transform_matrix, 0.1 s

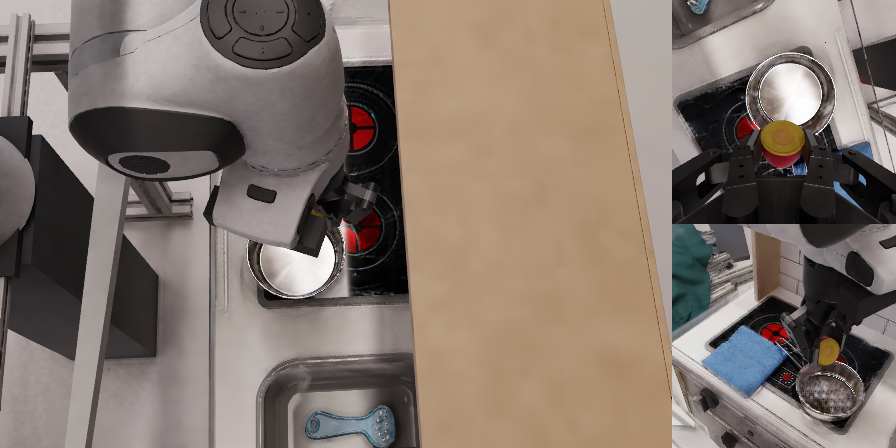R 347 -35 85, 5 0 -100, -93 36 -5, 36. Camera 362 -293 803, 1 32 -95, 100 -4 0
matrix: -0.357 -0.933 0.051 0.347 -0.934 0.358 0.000 -0.035 -0.018 -0.047 -0.999 0.085; gripper: 0.036

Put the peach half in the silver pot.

matrix: -0.221 -0.975 0.012 0.333 -0.975 0.221 -0.003 -0.054 0.000 -0.013 -1.000 0.084; gripper: 0.000
